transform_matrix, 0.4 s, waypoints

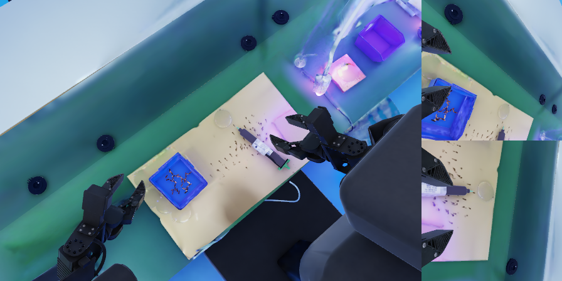R 254 -124 132, 69 11 -72, 17 -99 1, 63. L 374 280 166, 40 -59 -70, -84 -54 -3, 49. Camera 185 175 959, 19 -14 -97, -61 -79 0
right matrix: 0.705 0.172 0.688 0.254 0.132 -0.985 0.111 -0.124 0.696 0.012 -0.717 0.132; gripper: 0.063
left matrix: 0.358 -0.842 0.403 0.374 -0.598 -0.538 -0.594 0.280 0.717 -0.029 -0.697 0.166; gripper: 0.049

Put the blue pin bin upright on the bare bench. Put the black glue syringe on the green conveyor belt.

right matrix: 0.752 0.196 0.629 0.205 0.150 -0.981 0.126 -0.082 0.641 0.000 -0.767 0.085; gripper: 0.062
left matrix: 0.138 -0.982 0.127 0.375 -0.744 -0.187 -0.642 0.251 0.654 -0.006 -0.756 0.118; gripper: 0.045
